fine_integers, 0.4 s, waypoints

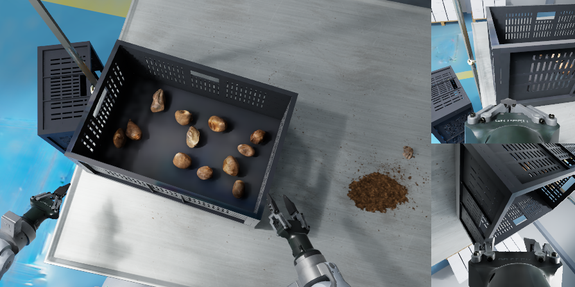R 398 -321 275, 79 48 -39, -19 79 58, 56. L 332 278 148, 79 -22 -58, -28 -96 -1, 0. Camera 200 -196 1350, 28 6 -96, 20 -98 0
39814,-32056,27470,1353,20595,7802,5612,33240,27847,14793,26626,-3845,13862,0

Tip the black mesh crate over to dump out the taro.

39824,-23335,27605,-8004,19573,5377,5631,34323,25280,14948,26465,-3916,13976,0
